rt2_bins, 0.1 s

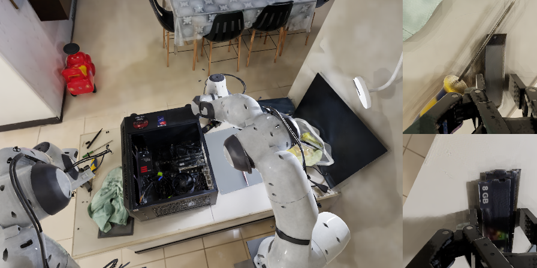R 694 -224 10, -1 -1 -100, -85 -52 1, 50. L 489 468 12, 0 0 -100, -51 86 0, 33. Camera 4 0 1041, 52 -12 -85, -22 -98 0

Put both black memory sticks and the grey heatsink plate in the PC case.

0 128 128 128 128 127 129 226 128 128 129 128 128 128 255
